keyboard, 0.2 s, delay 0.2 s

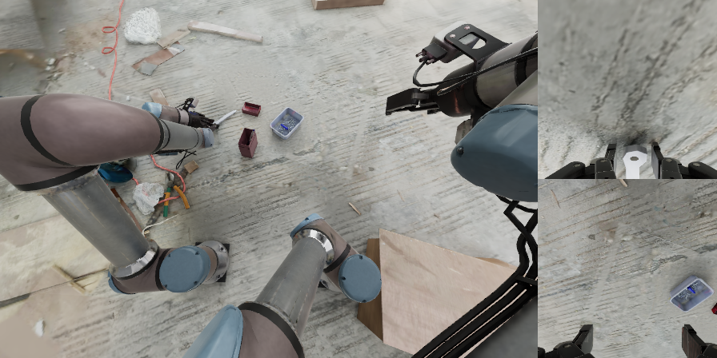R 309 325 285, 3 87 49, -100 2 3, 87. L -297 737 573, 47 77 43, -68 0 74, 38. Camera 754, -2 94 34, 100 2 0

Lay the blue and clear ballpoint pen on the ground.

L> r25 x1
